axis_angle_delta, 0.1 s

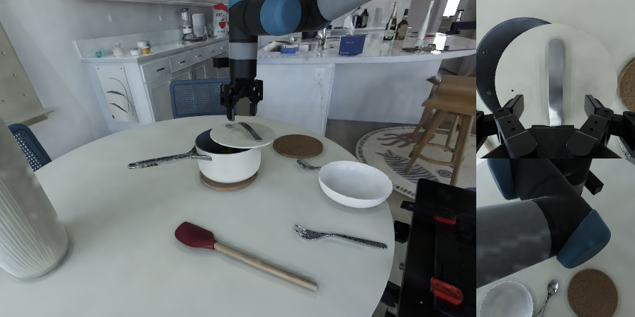R 666 -61 185, 0 8 -100, -27 -96 -7, 76. Camera 282 486 425, 52 -69 -50, -82 -58 -4

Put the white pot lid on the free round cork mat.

position: 0.0 0.0 -1.6; gripper: 4.2
